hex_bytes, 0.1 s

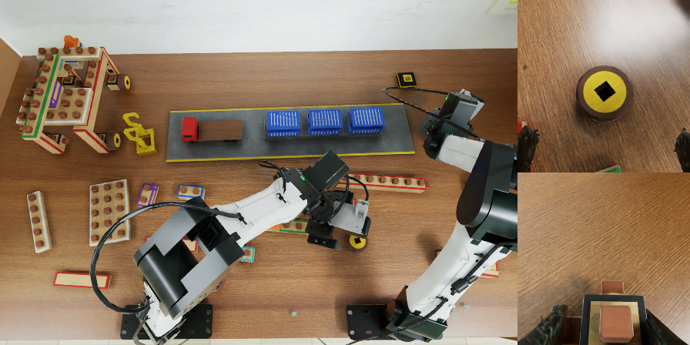R 508 750 431, 56 61 57, 75 -7 -66, 42. L 186 720 135, 62 73 -29, -40 -2 -92, 85. Camera 785, -1 93 36, 100 1 0

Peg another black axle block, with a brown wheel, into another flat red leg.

7FA8277B47F47917B6FFF800800800800800800171
